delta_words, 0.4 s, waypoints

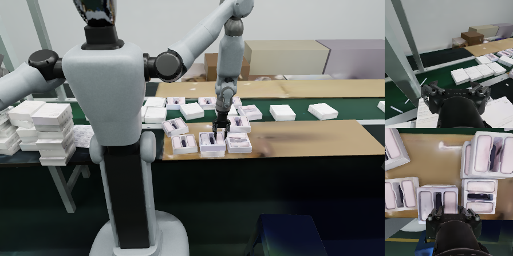R 147 783 1055, -1 100 0, 100 1 5, 42. L -775 531 1175, 29 58 76, 93 1 -36, 102. Camera 842, 0 56 83, 100 0 0

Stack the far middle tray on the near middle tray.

R right 1 tipaway 0 open 16 L open 1
